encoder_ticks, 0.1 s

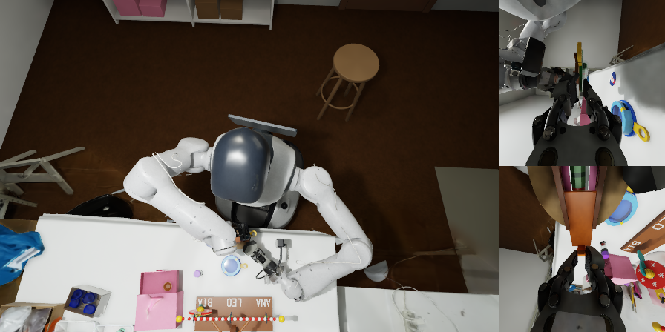R joints -118 79 146 -111 22 -43 64, 302 -62 151, 6 -15 -99, 86 52 -3, 13. L joints -2 -42 27 -93 92 33 74, 276 55 128, -47 -88 6, -6 -3 -100, 6. Camera 328 77 1340, -31 -8 -95, -25 97 0
709,2945,3714,789,2302,1554,2775,13,2028,1575,2351,994,3093,2422,2886,6

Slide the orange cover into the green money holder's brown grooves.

693,2958,3745,794,2322,1574,2801,0,2028,1575,2351,994,3093,2422,2886,0
